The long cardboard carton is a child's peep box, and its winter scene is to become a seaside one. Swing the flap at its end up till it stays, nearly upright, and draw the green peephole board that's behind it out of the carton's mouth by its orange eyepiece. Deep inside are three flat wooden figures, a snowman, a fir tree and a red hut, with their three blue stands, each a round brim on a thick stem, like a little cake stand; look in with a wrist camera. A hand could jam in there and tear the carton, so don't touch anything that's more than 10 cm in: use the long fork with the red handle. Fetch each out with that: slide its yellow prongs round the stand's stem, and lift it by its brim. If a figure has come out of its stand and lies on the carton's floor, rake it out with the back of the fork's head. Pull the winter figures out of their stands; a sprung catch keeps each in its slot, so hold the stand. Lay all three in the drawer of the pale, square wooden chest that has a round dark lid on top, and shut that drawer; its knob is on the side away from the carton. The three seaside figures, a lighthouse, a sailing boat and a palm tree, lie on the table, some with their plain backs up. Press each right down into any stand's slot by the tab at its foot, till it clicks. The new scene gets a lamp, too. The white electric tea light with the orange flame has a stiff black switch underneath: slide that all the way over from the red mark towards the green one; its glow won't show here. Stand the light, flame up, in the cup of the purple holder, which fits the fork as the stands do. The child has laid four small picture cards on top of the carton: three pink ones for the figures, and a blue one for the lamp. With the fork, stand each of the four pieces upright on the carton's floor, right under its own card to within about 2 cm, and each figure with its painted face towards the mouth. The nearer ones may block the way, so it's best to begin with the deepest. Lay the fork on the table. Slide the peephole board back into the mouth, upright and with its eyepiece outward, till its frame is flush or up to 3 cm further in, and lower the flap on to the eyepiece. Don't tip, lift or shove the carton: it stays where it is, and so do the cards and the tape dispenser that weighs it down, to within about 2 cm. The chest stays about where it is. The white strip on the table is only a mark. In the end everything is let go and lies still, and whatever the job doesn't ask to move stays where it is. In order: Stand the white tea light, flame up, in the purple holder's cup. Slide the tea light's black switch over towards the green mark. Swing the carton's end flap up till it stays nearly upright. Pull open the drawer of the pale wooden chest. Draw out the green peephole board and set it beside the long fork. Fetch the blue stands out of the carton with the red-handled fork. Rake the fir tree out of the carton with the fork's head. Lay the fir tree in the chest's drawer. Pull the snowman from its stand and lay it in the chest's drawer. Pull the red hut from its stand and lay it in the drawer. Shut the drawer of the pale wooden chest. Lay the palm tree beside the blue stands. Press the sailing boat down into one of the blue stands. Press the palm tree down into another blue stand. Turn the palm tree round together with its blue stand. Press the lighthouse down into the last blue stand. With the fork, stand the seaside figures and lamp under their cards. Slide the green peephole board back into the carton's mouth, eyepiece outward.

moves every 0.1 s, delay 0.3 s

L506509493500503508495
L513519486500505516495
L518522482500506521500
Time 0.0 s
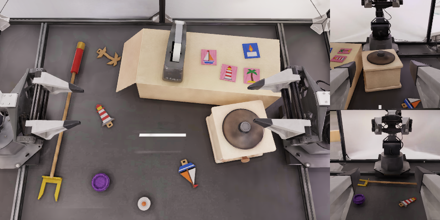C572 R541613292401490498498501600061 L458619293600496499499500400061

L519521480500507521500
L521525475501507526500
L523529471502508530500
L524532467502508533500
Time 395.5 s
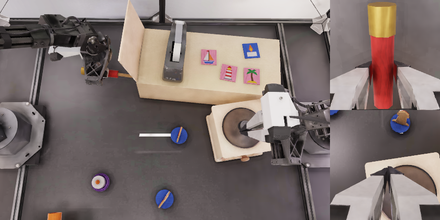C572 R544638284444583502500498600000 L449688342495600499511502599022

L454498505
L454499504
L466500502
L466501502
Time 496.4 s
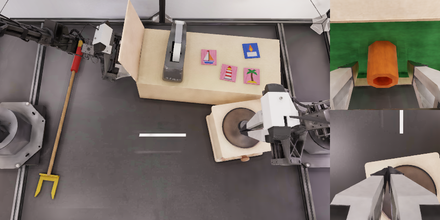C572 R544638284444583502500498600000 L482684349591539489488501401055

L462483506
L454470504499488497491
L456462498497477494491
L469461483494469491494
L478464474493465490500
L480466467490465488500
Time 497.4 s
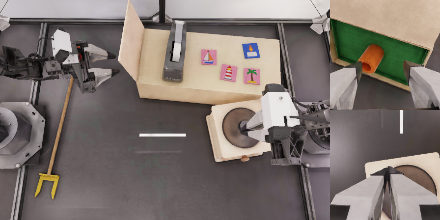C572 R544638284444583502500498600000 L465665340592526528531489406047

L487483489492484490500
L487487493492485492500
L493482491490484490500
L496486494490485493500
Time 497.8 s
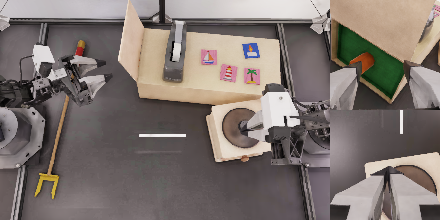C572 R544638284444583502500498600000 L462657333588518544547477415047

L501477494487482490500
L502482496489486493500
L509482492484482495500
L515481490479476498500
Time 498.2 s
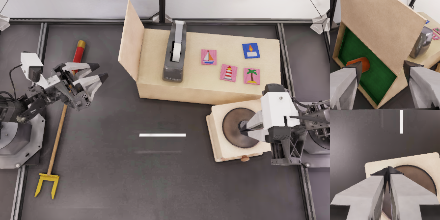C572 R544638284444583502500498600000 L459650330579515559560460430047

L525487486476473501500
L528496488474472505500
L526507506482480505500
L523513520490488503500
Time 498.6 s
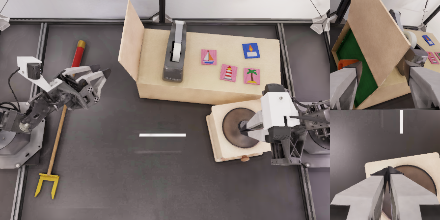C572 R544638284444583502500498600000 L463643326565524572570444456047

L516515530495492498481
L510515532496493494481
L493515523491491484489
L476517515487487476500
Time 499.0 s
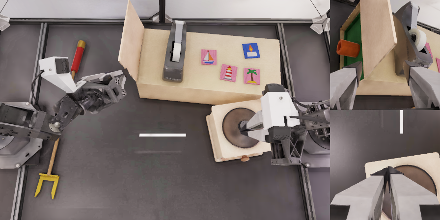C572 R544638284444583502500498600000 L471645325548541577579441482047

L467526510486486474500
L466531509488486476500
L473539508488487478500
L478543507488488479500
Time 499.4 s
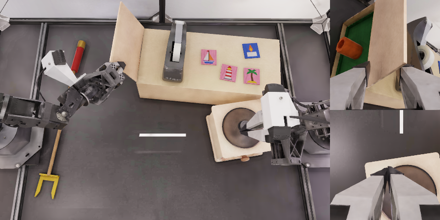C572 R544638284444583502500498600000 L469652332546543577563423505028

L488547506488488479500
L495549505488488479500
L504548504488487478500
L510546504487485476500
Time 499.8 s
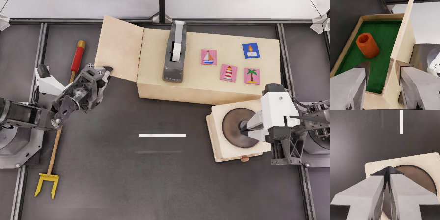C572 R544638284444583502500498600000 L461665333546543577532410531028

L515537504488487478500
L519527503489489480500
L517518502492492485500
L514513503493492488500
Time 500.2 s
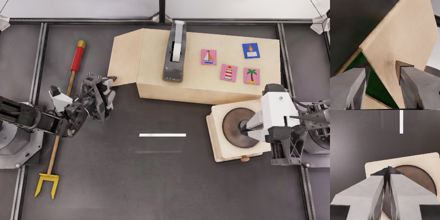C572 R544638284444583502500498600000 L463682333546544577495414551028

L509507503496496493500
L503503504499498497500
L493495496502500502519
L485489487503501504519
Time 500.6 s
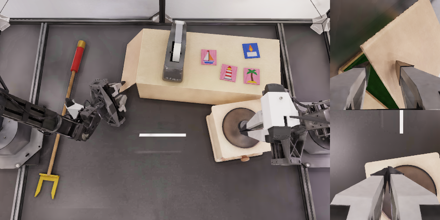C572 R544638284444583502500498600000 L470688332546544577473424559028

L481482478502502503512
L479479473
L477474474
L478469476
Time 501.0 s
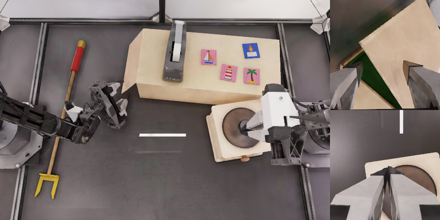C572 R544638284444583502500498600000 L469686329546544577473424559046

L479466479
L480465480
L485477489
L491490497
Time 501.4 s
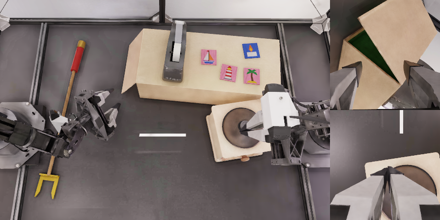C572 R544638284444583502500498600000 L463676319547544577474424559047

L494499504502499502500
L496501504502499502500
L497501504
L497501504
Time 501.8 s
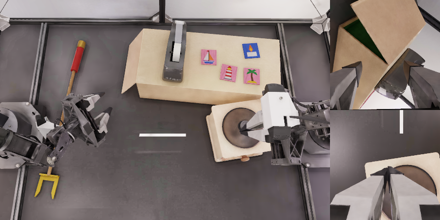C572 R544638284444583502500498600000 L459669314547544577474424560047

L498501503
L498501504
L498501503
L499501503
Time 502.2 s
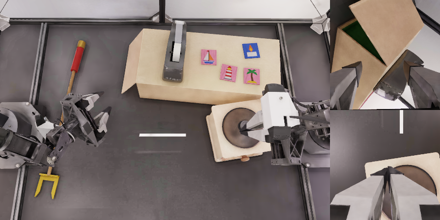C572 R544638284444583502500498600000 L459669314546544577473424559047

L499501503
L498501504
L498501503
L498501503
L498501503
L498501503
L498501503
L498501503
L498501503
L499501503
L498501503
L498501503
L499501503
L499501503
L498501503
R500500500500500500540 L498501503
R500500500500500499540 L498501503
R500499500500500500539 L498501503
R500500500500500500519 L498501503
R500500500500500500506 L499501502
L499501502
L499500502
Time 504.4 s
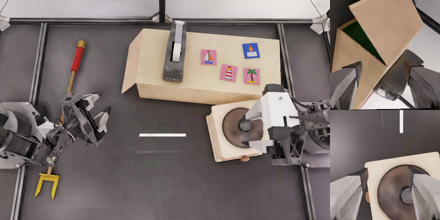C572 R544638284444583502500498600046 L459669314546544577474424559047

L499500502
L499500502
hold
L499500502
L499501502
L499501502
L499500502
L499500502
hold
L499500502
L499500502
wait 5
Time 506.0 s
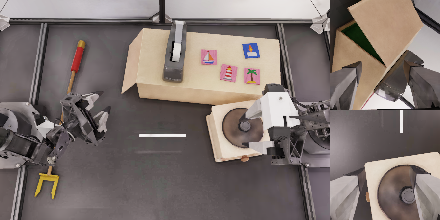C572 R544638284444583502500498600049 L458669315546543578474423558047

hold
hold
hold
hold
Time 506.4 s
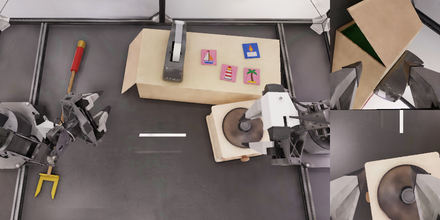C572 R544638284444583502500498600049 L458669315546543578474423558047

hold
hold
hold
hold
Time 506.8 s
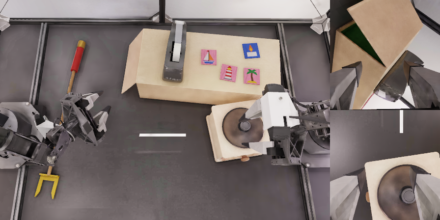C572 R544638284444583502500498600049 L458669315546543578474423558047

done
